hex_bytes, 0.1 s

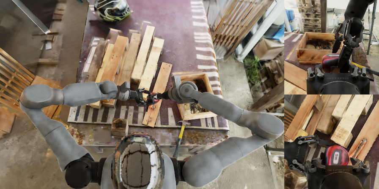R 86 1040 468, -48 84 25, 87 42 24, 83. L 76 1046 466, 85 52 7, 13 -7 -99, 71. Camera 1282, 1 90 43, 100 -1 0

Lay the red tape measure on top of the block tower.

79B87E73D7BB7F68342D080080080080080080072D
